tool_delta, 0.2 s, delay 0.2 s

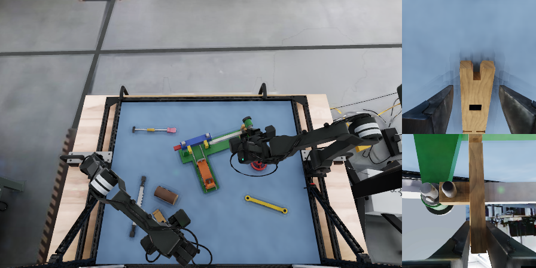R 169 891 431, -29 51 81, -94 0 -34, 12. L -150 1008 62, -15 97 21, -79 0 -61, 40. Camera 1031, -1 91 42, 100 1 0

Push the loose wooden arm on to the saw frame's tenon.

R500500500500500500488 L500500504500500501501
